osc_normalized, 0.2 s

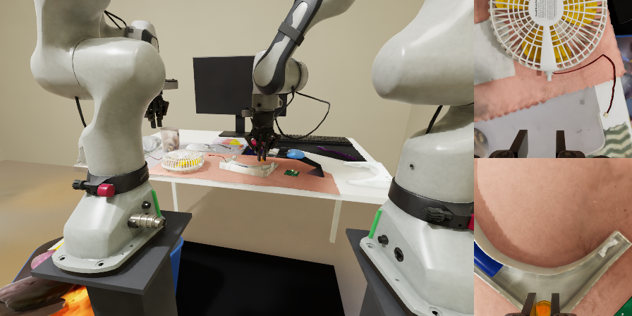R 376 15 64, -1 0 -100, 39 -92 0, 15. L 420 442 164, 0 0 -100, -94 34 0, 26. Camera -405 -28 333, 93 16 -33, 17 -99 0

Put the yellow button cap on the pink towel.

[-0.001, 0.000, -0.002, 0.000, 0.000, 0.000, 1.00, 0.000, 0.000, 0.000, 0.000, 0.000, 0.000, 0.40]
